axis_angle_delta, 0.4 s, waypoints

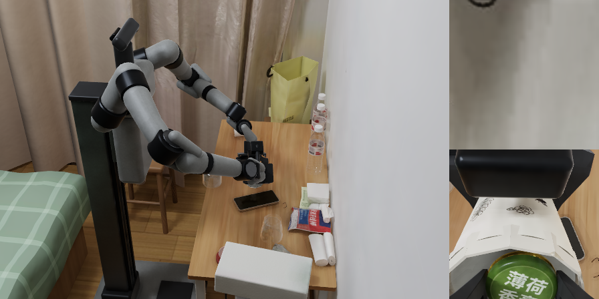R 423 -30 181, -9 75 -66, 99 13 2, 40. L 405 57 106, 7 -49 -87, -99 -15 1, 70. Camera 474 -1535 1319, -9 82 -56, 99 11 0

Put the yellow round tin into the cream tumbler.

right position: -0.2 0.3 -0.6; rotation: -0.97 0.24 -0.03 0.7; gripper: 0.0
left position: 0.0 0.0 0.0; gripper: 3.0
